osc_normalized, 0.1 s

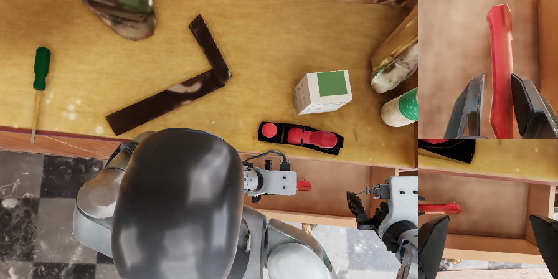R 95 -320 253, 54 6 -84, 11 -99 0, 71. L 103 -176 89, 5 -66 -75, -100 -6 -2, 24. Camera 64 -13 863, 16 2 -99, 13 -99 0

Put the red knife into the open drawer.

[0.000, 0.000, 0.000, 0.000, 0.000, 0.000, -0.72, 0.007, 0.000, -0.019, 0.007, 0.003, -0.004, 1.00]
